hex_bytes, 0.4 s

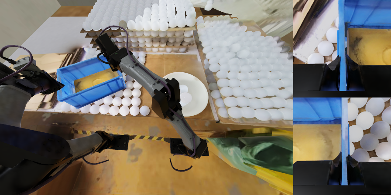R -209 414 406, -42 62 66, 87 7 49, 7. L -495 384 250, -36 61 71, 88 -4 48, 9. Camera 564, -2 91 40, 100 2 0

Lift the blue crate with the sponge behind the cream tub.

8237F97F680980D80BFEE7FC8008048097F7806FFF
